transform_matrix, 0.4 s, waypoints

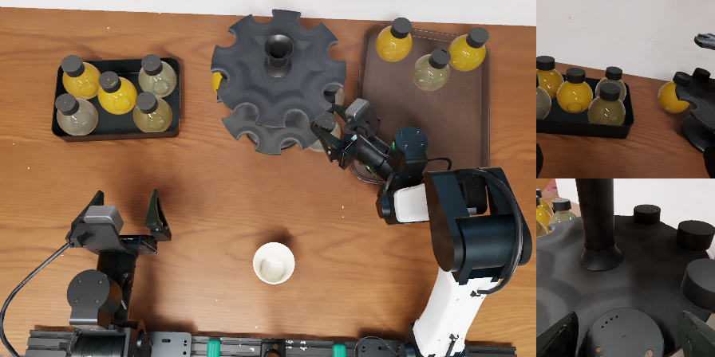R 440 -88 112, 66 73 -14, 74 -67 -1, 60. L 243 252 193, 100 1 -8, 2 -99 16, 93. Camera 37 26 905, 33 0 -94, 3 -100 2
right matrix: 0.103 0.741 0.663 0.440 0.100 -0.671 0.735 -0.088 0.990 -0.009 -0.143 0.112; gripper: 0.060
left matrix: 0.078 0.021 0.997 0.243 0.162 -0.987 0.008 0.252 0.984 0.161 -0.080 0.193; gripper: 0.093

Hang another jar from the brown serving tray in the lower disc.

right matrix: 0.022 0.916 0.400 0.465 0.111 -0.400 0.910 -0.101 0.994 0.024 -0.111 0.113
left matrix: 0.077 0.021 0.997 0.243 0.161 -0.987 0.008 0.252 0.984 0.160 -0.080 0.193
